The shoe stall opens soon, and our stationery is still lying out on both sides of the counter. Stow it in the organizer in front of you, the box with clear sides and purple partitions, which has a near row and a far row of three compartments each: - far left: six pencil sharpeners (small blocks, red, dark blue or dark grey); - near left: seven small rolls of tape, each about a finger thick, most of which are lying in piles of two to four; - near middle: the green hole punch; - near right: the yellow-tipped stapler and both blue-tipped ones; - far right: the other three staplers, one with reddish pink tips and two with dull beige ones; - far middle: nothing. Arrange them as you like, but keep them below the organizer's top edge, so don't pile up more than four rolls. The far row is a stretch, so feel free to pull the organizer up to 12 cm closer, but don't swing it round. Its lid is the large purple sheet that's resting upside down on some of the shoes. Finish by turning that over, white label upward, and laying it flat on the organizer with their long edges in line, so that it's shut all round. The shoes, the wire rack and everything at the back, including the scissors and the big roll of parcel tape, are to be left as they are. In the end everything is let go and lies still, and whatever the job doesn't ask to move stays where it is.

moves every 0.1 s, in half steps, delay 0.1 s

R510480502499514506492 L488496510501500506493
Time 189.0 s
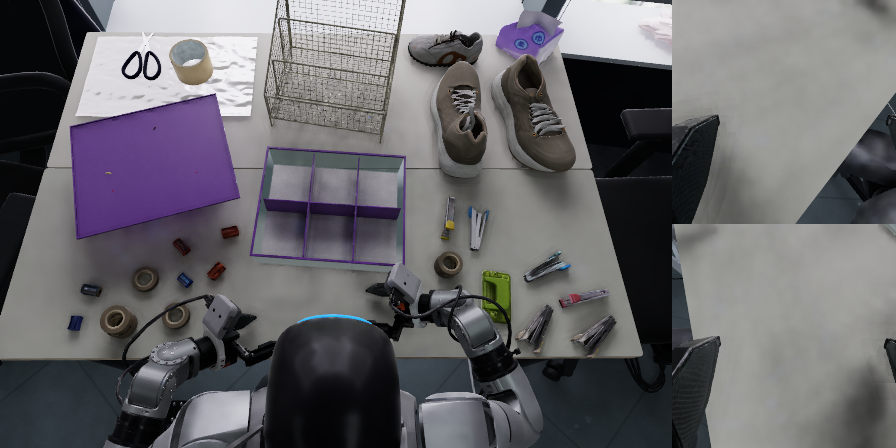C566 R509707298415550516538540583080e564682251 L468706289575554539564455438080e426672229

R518462503498528512492 L476494522502500511493
R521446506499538516487 L467490529503498515489
R522442512501540516491 L464488530503498515492
R522446516499540516488 L462488530503498515489
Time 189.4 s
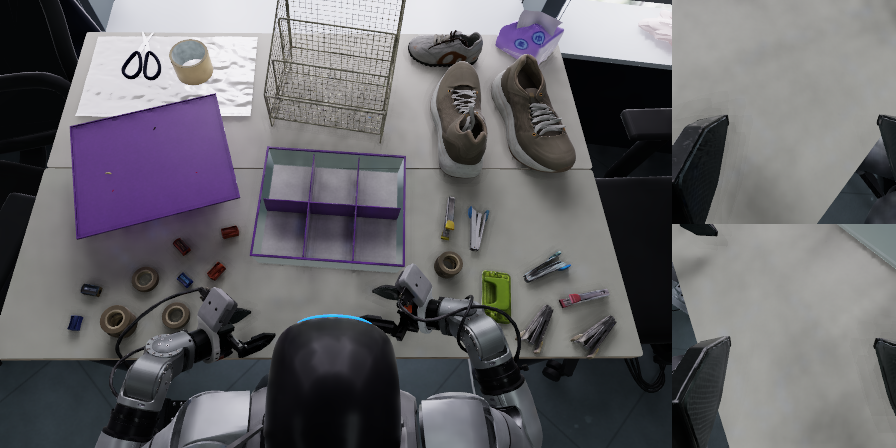C566 R512701300416543532551544574066e563683246 L464705293571559539568461437068e424671232

R519452518499540516491 L462488532503498515492
R515458519497540516487 L462490530504496513489
R515464519497540516491 L462488530506498513492
R512470522497536506492 L462488530505498515489
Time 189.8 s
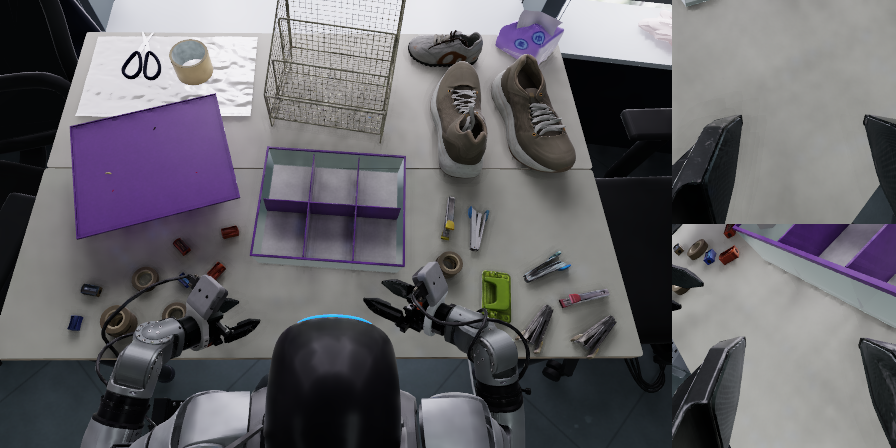C566 R514693303422536551562550560053e558687243 L458703297565563541571468437056e422670236

R509472528497534493500 L460488534505498517492
R502478533497530481500e489506553 L460490534505496517500
R498486532495526473500e516488549 L458490533505496517500
R491494537493524470500 L460490534505496517500
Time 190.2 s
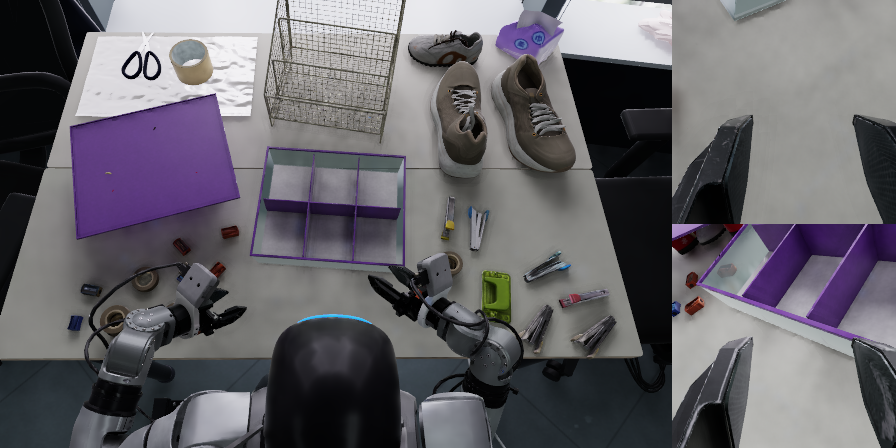C566 R518688311442543569580542542047e551690252 L452702303559568543574476437047e420667240

R480492547494524477500 L460488534505496517500
R480504553492526474500 L460490534505496517500
R479512559493528472500e491480574 L458492531505496519500
R480516557493526472500e480482568 L460492530505498517500
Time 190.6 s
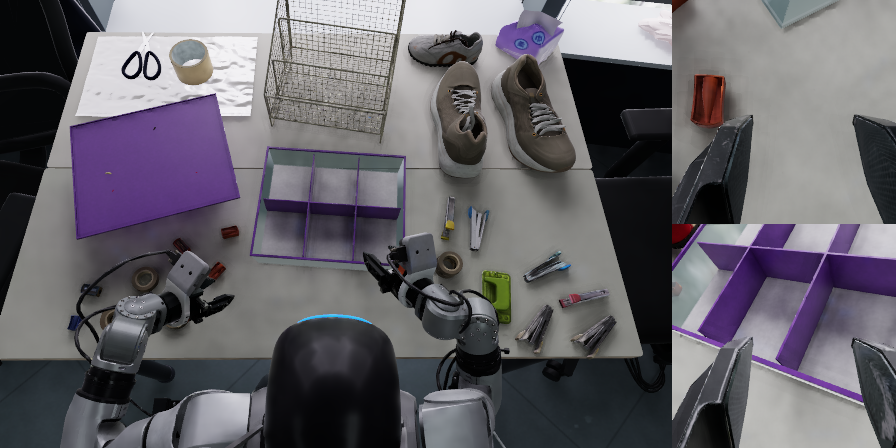C566 R515686322460551577592529528047e552687263 L446701308552572546577484438047e418665244

R485520552493524472500 L465492526503498515500
R488518545494520477500 L471492525504498513500
R494514525497512485500 L480492519505498509500
R496510522498510487500 L483492515505498507500
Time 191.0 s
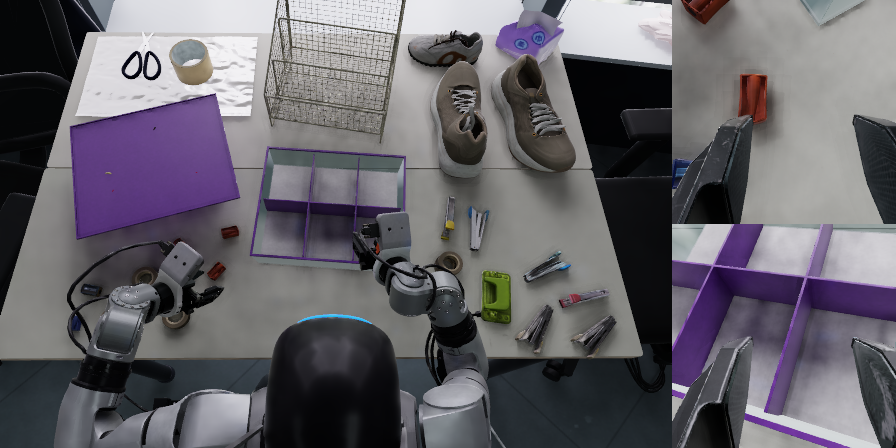C566 R512689329477557579597517516047e548685272 L442701311547575546578490438047e417663247

R494504521500510490500 L483490515505498507500
R492500525500510490500 L483490517505498509500
R494502521500508490500 L483490517505500507500
R497502520500508490500 L483490515505500507500
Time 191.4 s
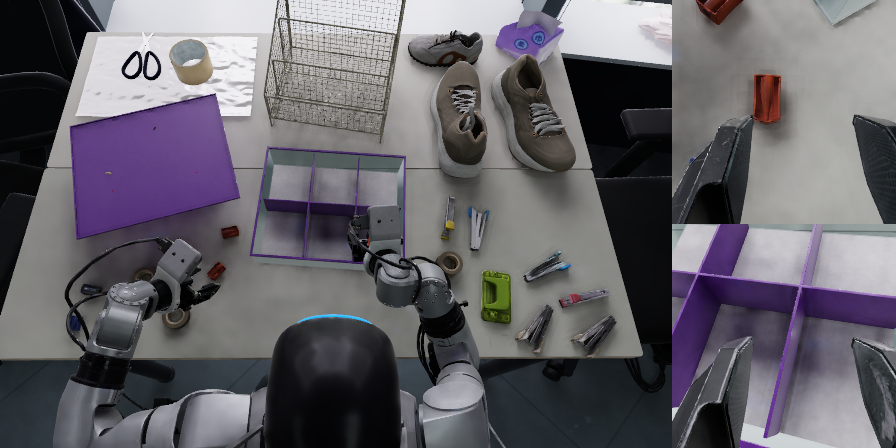C566 R511689333484559579599512511047e545684275 L440700312545576547579492439047e417663248

R497502518499506492500 L483490513505500507500
R495500517501506492500 L485488514505498507500
R495498515501506492500 L487488516505498507500
R496496511501504494500 L487490514505498505500
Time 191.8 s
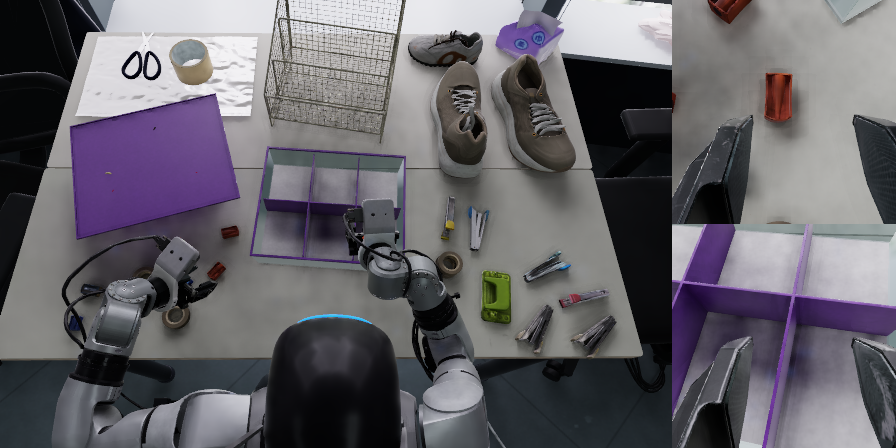C566 R511690336491560579600507506047e543683277 L439700313544577547579493438047e417662248

R495496505 L488492510
R497496504 L490492508
R496494501 L492490509
R496494501 L492490509
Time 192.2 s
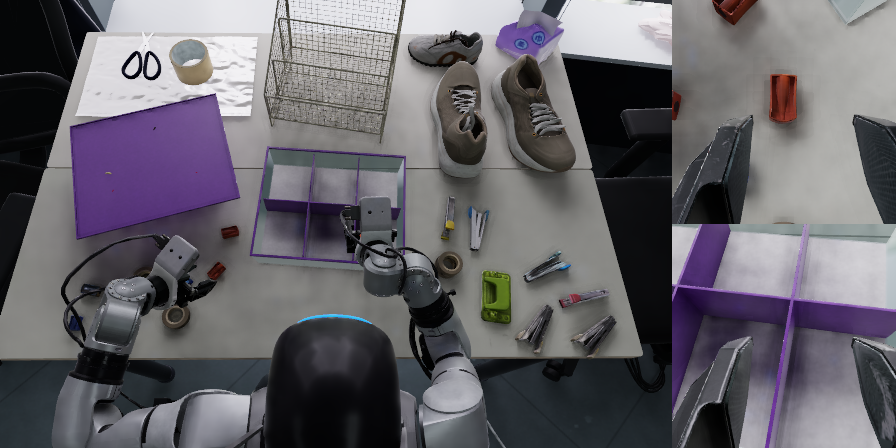C566 R511690336492561579600506506047e542683278 L439700314543577547579494439047e417662249

R496494501 L493490507
R496496501 L493490507
R498496502 L495492507
L497496504
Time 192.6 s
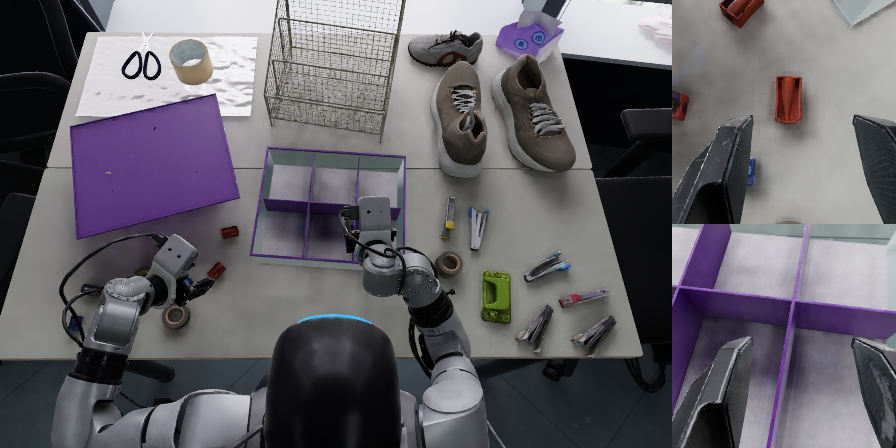C566 R511690336492560579600506506047e542683278 L438699314542577549579495439047e417662249

hold
hold
hold
R493522517503510496487 L508522514497502506500
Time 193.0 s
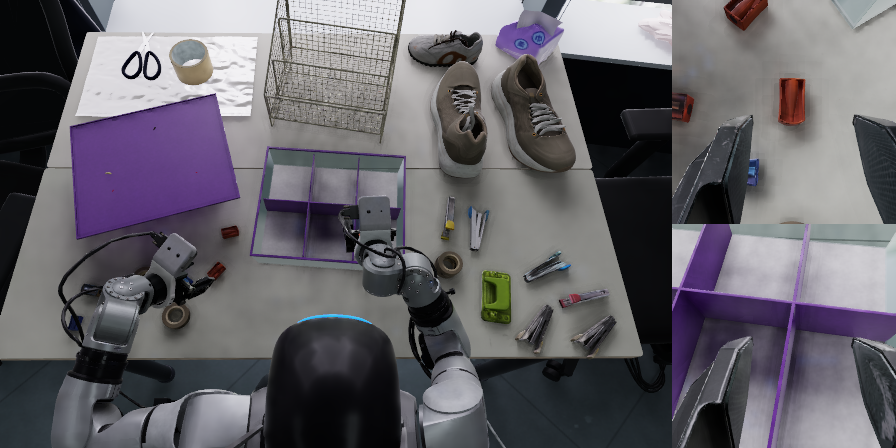C566 R511690336492560580600506506047e541683278 L438699315542577549579496439047e417662250

R486546536506522491487 L516546527492502509500
R489560541506526489485 L516562525490502508500
R497564538504524487491 L512572514489502506500
R502556523504514490495 L508566503491502505500
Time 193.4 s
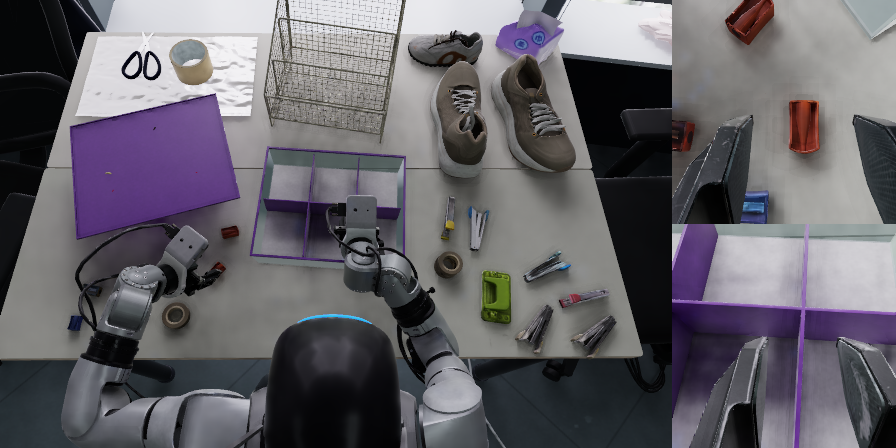C566 R508698342505558581600501494028e537684277 L440706320539579547578498438047e418664255

R502552511501508494500 L508554503
R502530502 L504534499
R504516501 L504516501
R500504500502500500473 L504506501500500498460
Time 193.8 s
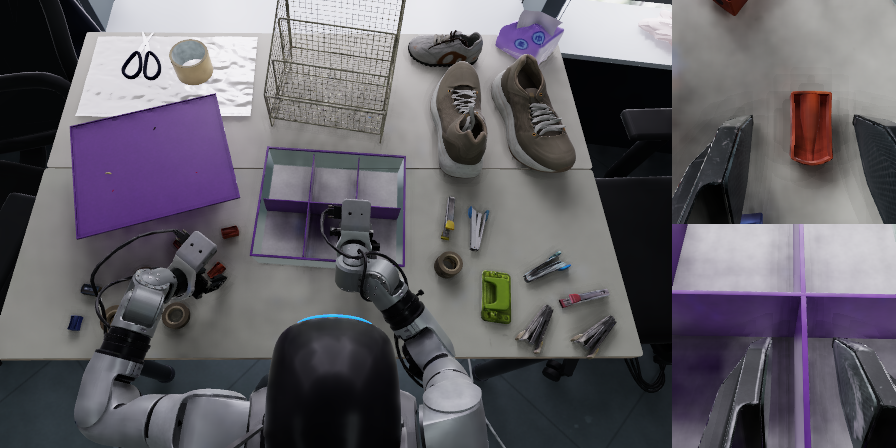C566 R509704344509557582600499490027e536685276 L440712320538581545578498438047e420667256

R500504498500500500473 L504504499500500498460
R500504498500500500486 L506504499498500498468
R502504498 L507504497498500500483
L505504497498500500483
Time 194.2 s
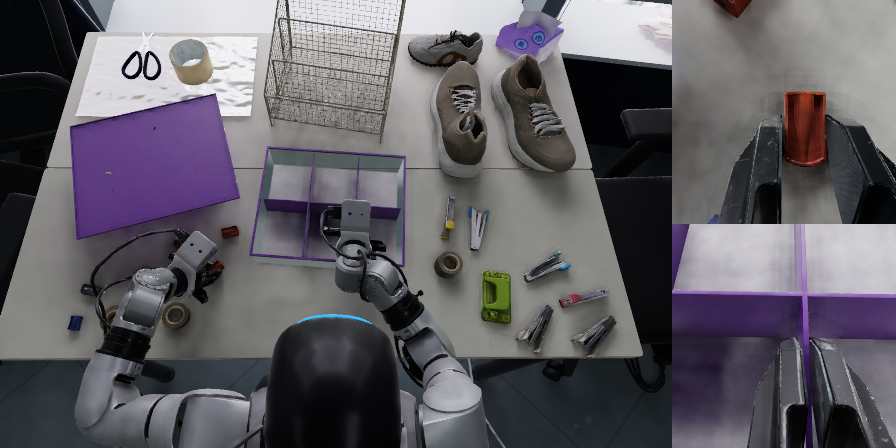C566 R508704344508557582600499490003e536685276 L441712320538580546578498438018e420667256

L505504497498500500483
R500502478 L503490496
R497502459 L502478498500500498490
R494502444 L502466498
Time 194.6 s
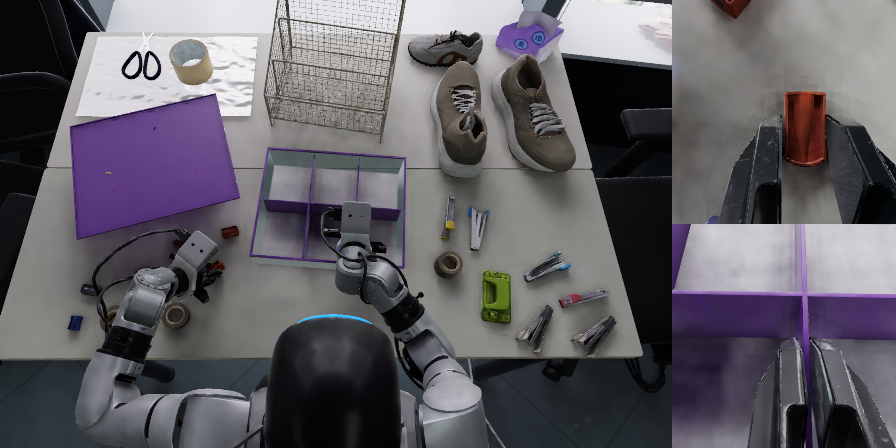C566 R509704342509556582599499490003e536686275 L441712320537581545578498438018e420667256

R490502441 L503456505
R488500439 L503450505505502495490
R486500439 L503446507505502493490
R487500459e487516467 L503442509507502493490
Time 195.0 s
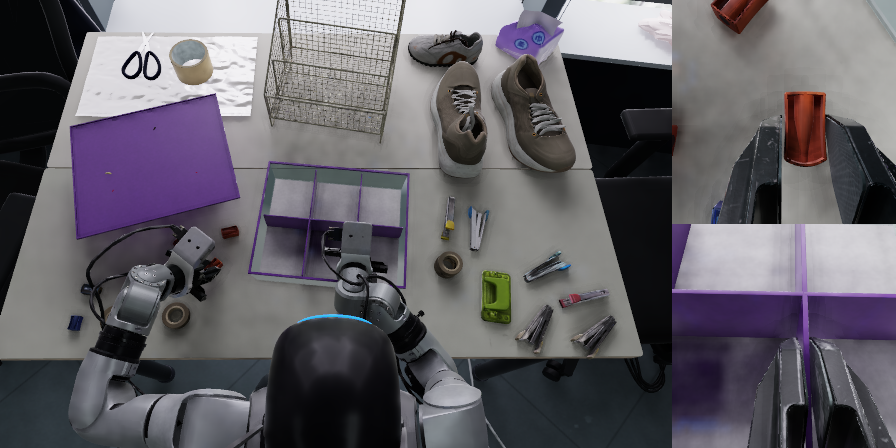C566 R509704331510556582599499488002e537690268 L441705320539580546578498438018e418664256

R489500480e483510479 L503442507505500493490
R493500495498496498522 L503458507505500495490
R496500499500496498522 L503476505
R498498500500498500516 L501488504
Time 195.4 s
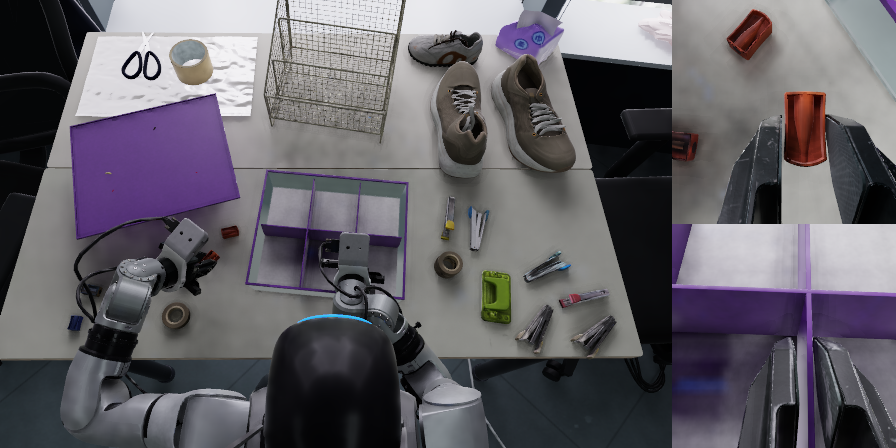C566 R507705328509557582600498490021e535691265 L441699321541578547578496438018e418662257

L501490504
L501490504
L501490504
L499492504
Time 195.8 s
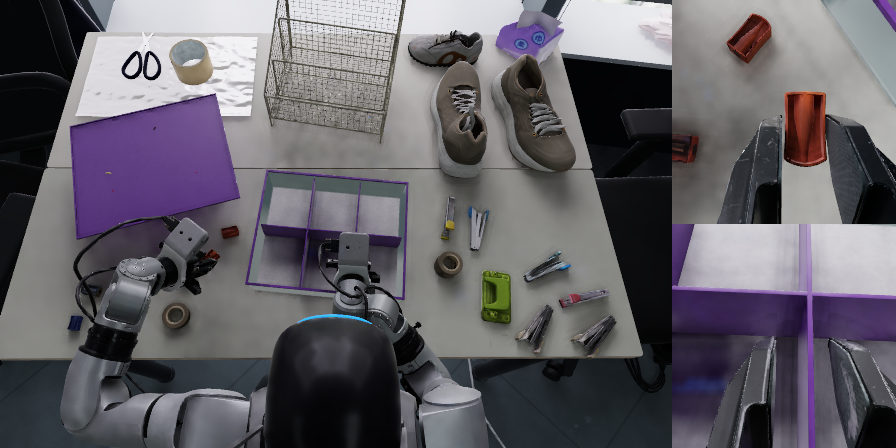C566 R507704328509557582600498490023e535691265 L441699321541578547578497438018e418662257

R500482500502500500500 L500496502
R500466500
R500458502506500501500
R498470502
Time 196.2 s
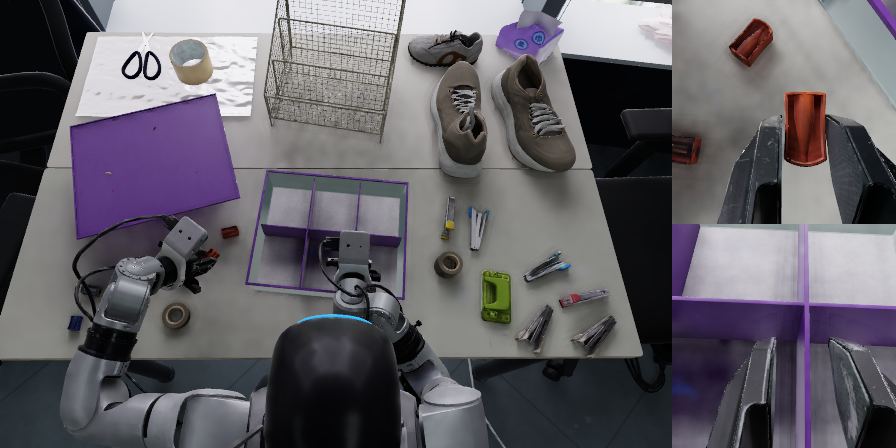C566 R507700329508555583600499491023e534691266 L441698321541577548578497438018e418662257

R500476502508500499500e481502495
R500476502511500498500e481504491
R505476505513500496500
R505478505513500496500
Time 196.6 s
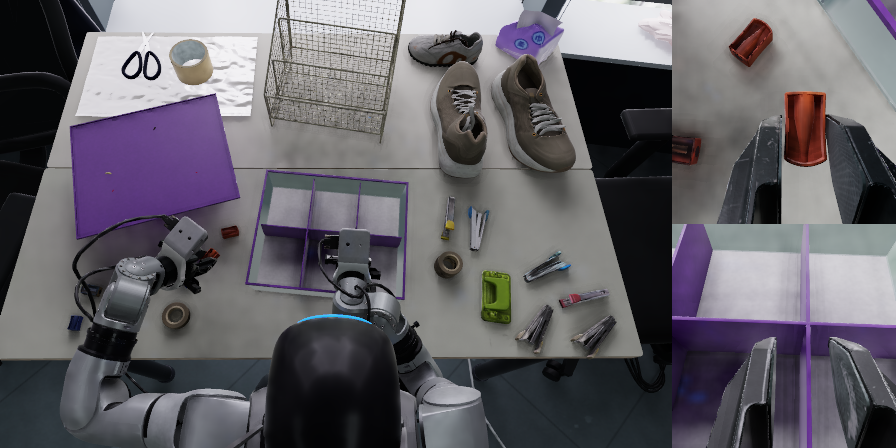C566 R507696329508552585600499491023e532691266 L441698321541577548578497438018e418662257

R502482502511500498500
R500482502511500498500
R500482502510500500500e490504490
R500488502508500499500e490504490
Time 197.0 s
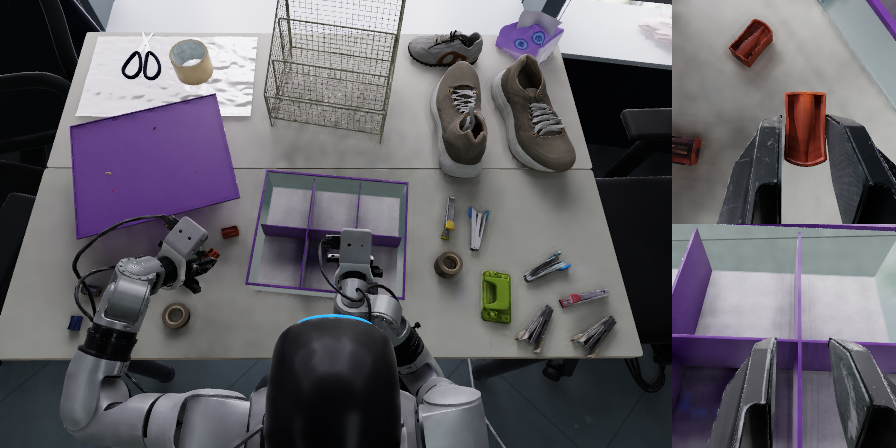C566 R508693329509546588600499491023e532691266 L441698321541577548578497438018e418662257

R502494500
R504498501
hold
hold
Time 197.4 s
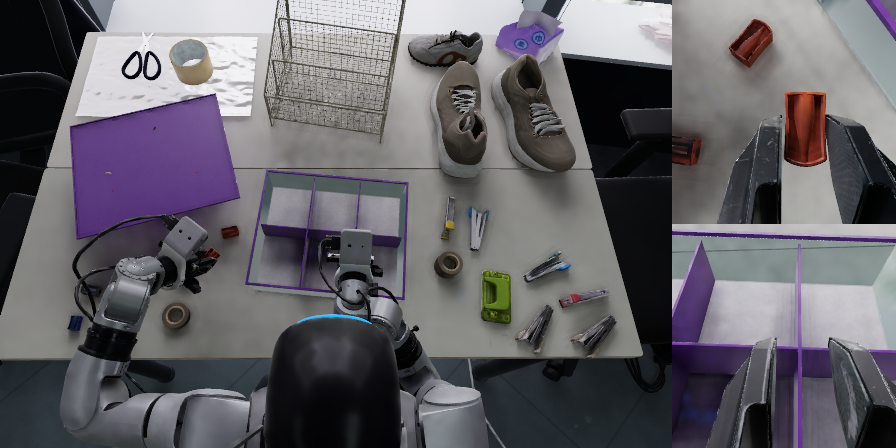C566 R508692329509544589600499491023e531692265 L441698321541577548578497438018e418662257

hold
hold
hold
hold
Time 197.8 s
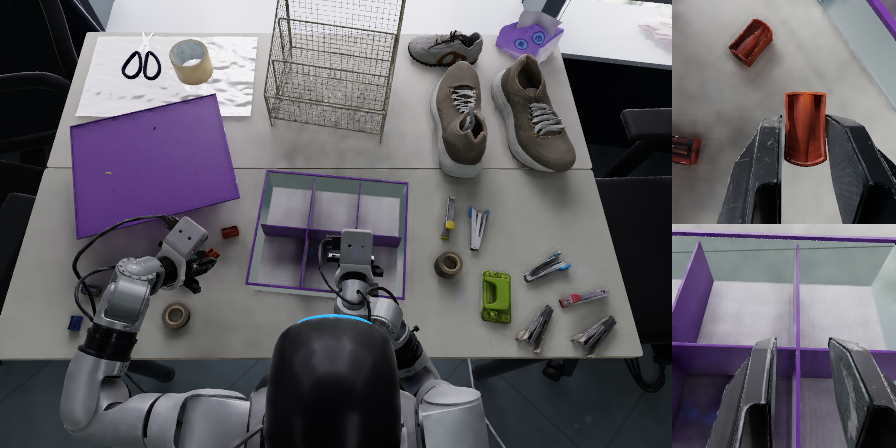C566 R508692330509544589600499490023e531692264 L441698321541577548578497438018e418662258

hold
L519494522
L539488545500498502490
L551492558
L530512528491496503490
L528516527491496505490
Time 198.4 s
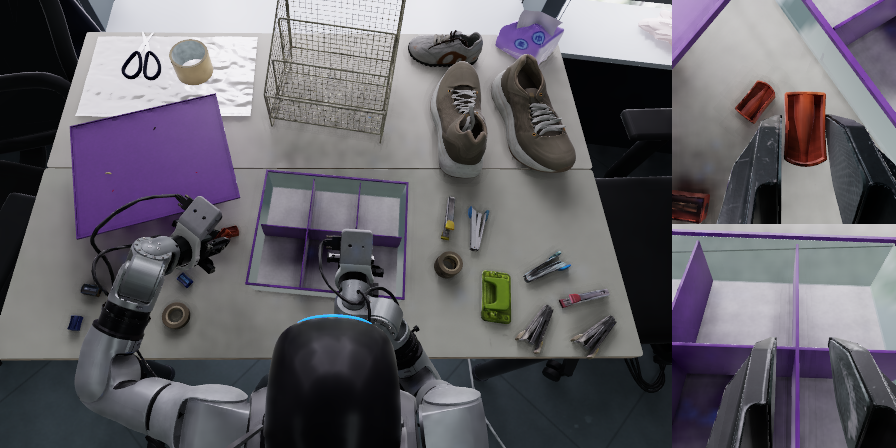C566 R508692330509544589600499490023e531692264 L448694330542576550578499437018e421663266

L536508539493496505490
L549496557497496506490
L523508532495494507490
L525512533495494507490
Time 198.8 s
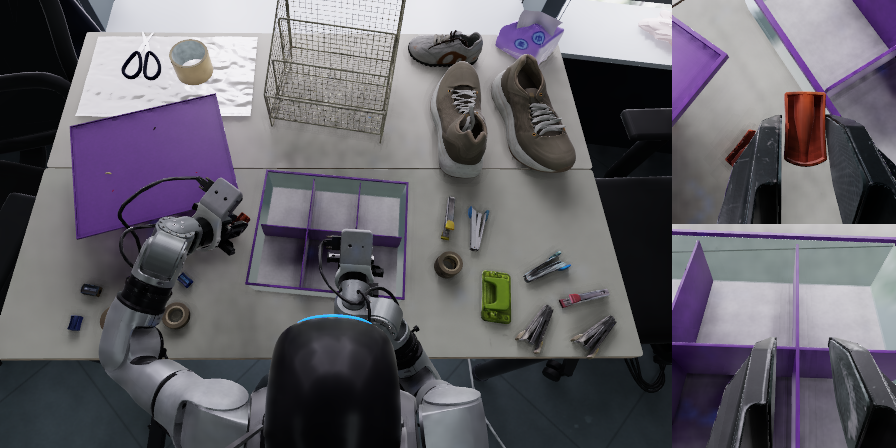C566 R508692330509544589600499490023e531692264 L457693338540577550579498438018e427663277

L537508541497492508490
L555500556499492508490
L528506535496494510490
L528508535496494511490
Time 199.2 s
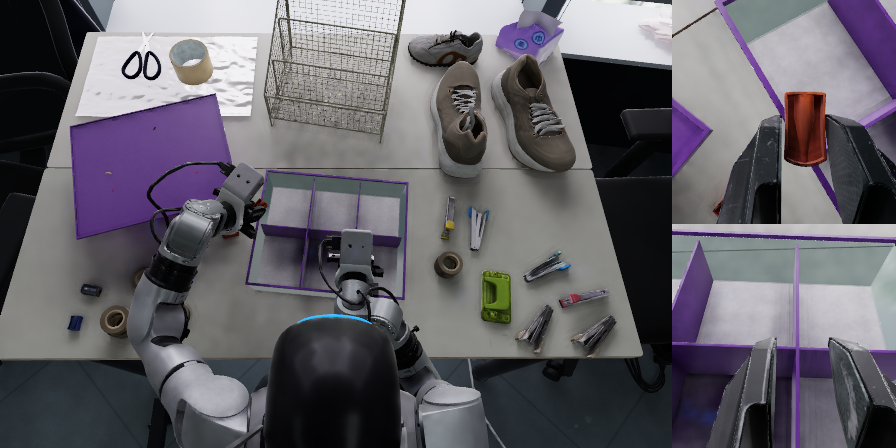C566 R508692330509544589600499490023e531692264 L464693345537578550581499441018e435663285

L539506541498494512490
L554502552500492512490
L550506553500492512490
L550506553500492512490
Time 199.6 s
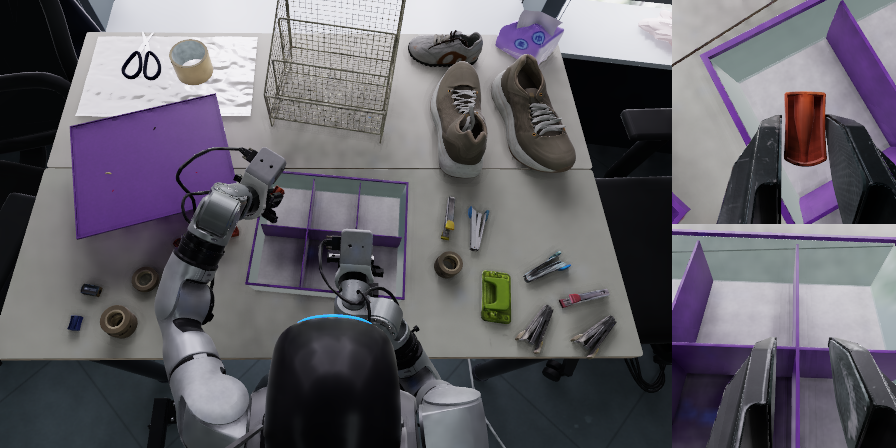C566 R508692330509544589600499490023e531692264 L472693352533580550582501443018e443662291

L528526537498494514490
L509550518495494515490
L497558508496496513490
L503554507496500511490
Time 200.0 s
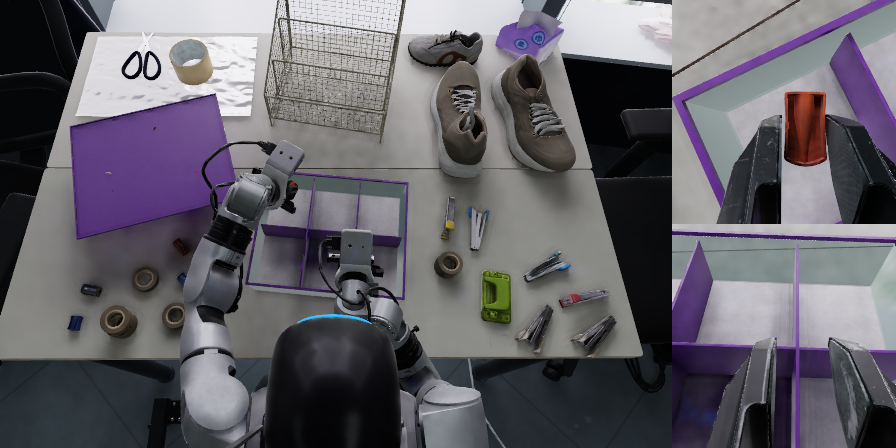C566 R508692330509544589600499490023e531692264 L477701357527583548585503447018e453660295

L503552507496500511490
L503550505496502511490
L505524507500504510514
L503502507503504509509
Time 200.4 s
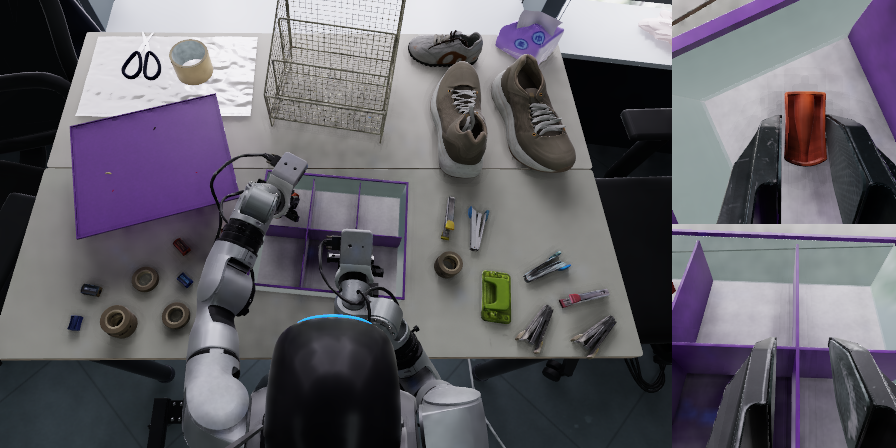C566 R508692330509544589600499490023e531692264 L476711357524586545586503449019e457662296

L507492507505504507506
L509490506505506507500
L509490506505506507500
L509490506505506505500
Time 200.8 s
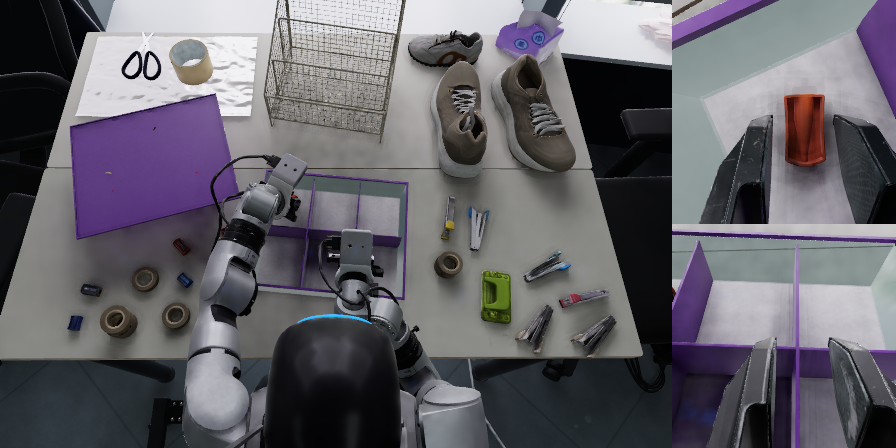C566 R508692330509544589600499490023e531692264 L476711357523586545586504449027e458661296

L507490505503504505500
L506492503
L500472502504502499500
L498450498507502495500
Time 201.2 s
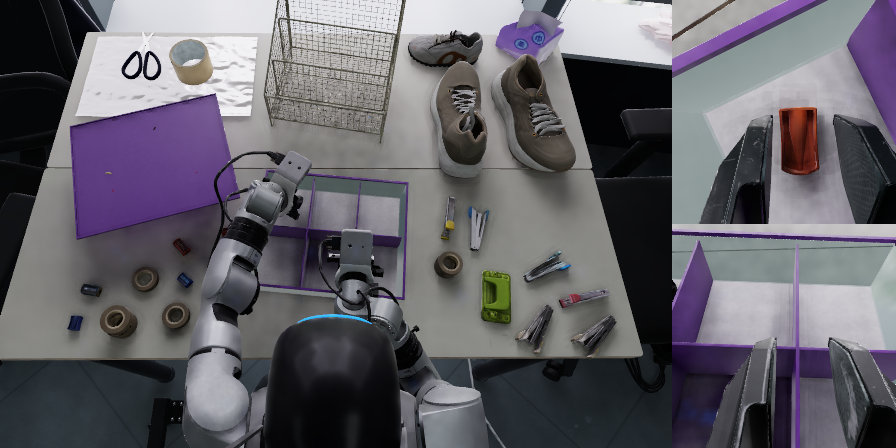C566 R508692330509544589600499490023e531692264 L477709358522586547585507447027e457660296

L501420496510504490500
L505406493510504488500
L507436493506504489500
L509470495501502492500
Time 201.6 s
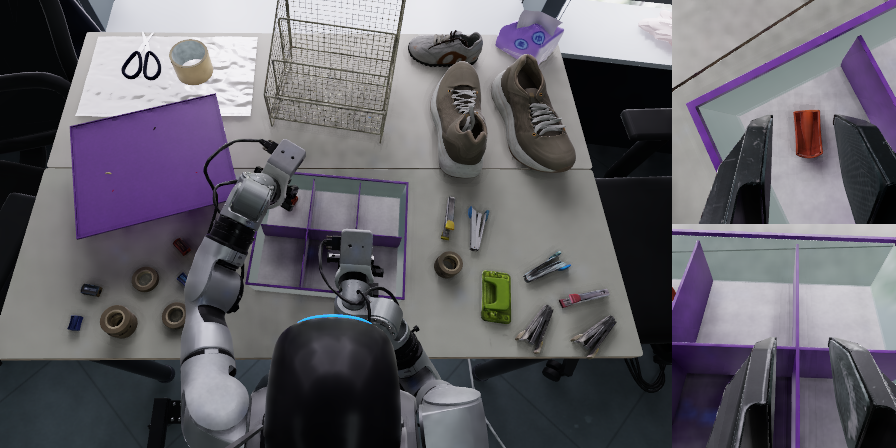C566 R508692330509544589600499490023e531692264 L476695358526582552584508446027e453659296

L507492497
L502496498
L504496499
L504496499
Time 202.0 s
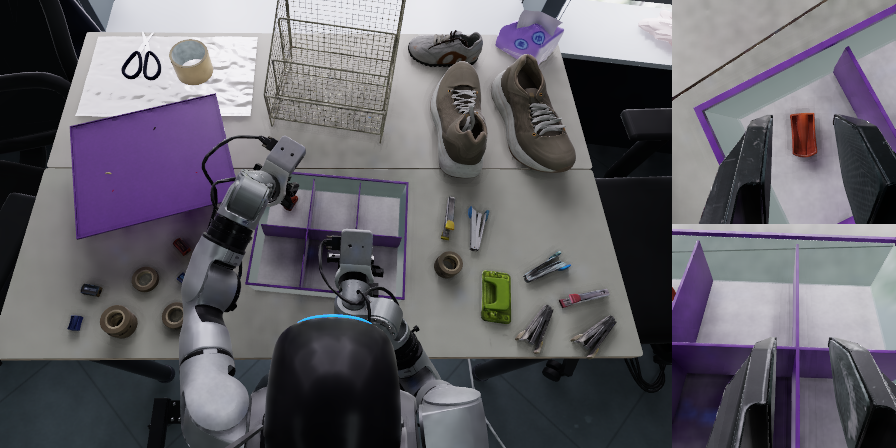C566 R508692330509544589600499490023e531692264 L477694358526581552584507446027e452659296

hold
hold
hold
hold
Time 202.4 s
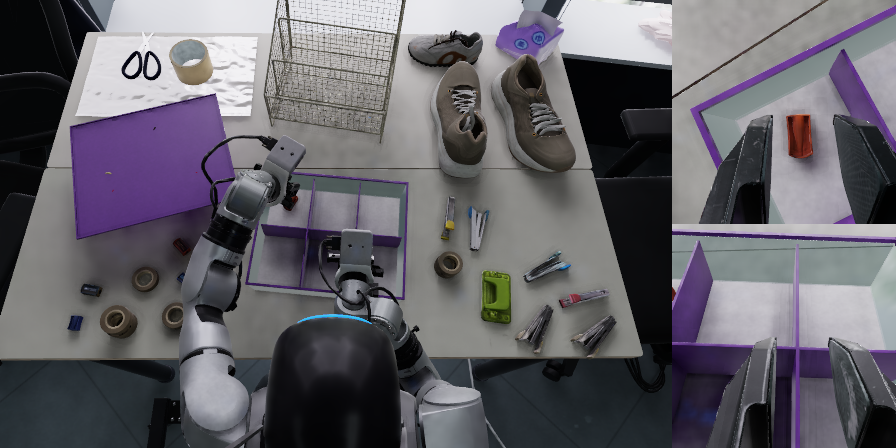C566 R508692330509544589600499490023e532692264 L477694358527581552584506446027e451659295

R528502491498506502507 L481500482502498500510
R558504484497512504507 L461498467504498499510
R577502477497516506500 L453496453509498497506
R557496486499512506500 L472492465507500497500
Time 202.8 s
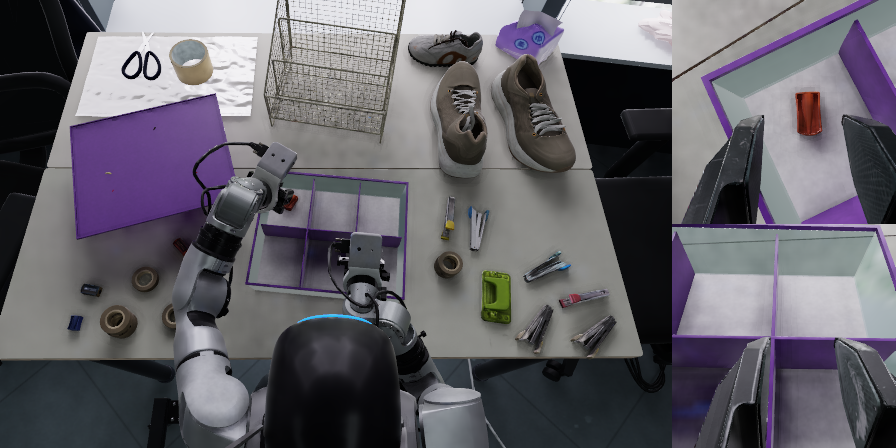C566 R516694327513546588599499485029e534693261 L471695353526581553585506448036e446663292

R557496486499512506507e504506476 L474490465507500497511
R566500481497514506507e505506474 L462492463507498497511
R581502476497516506500 L451496453509496497506
R558496484499512504500 L469492468509498497500
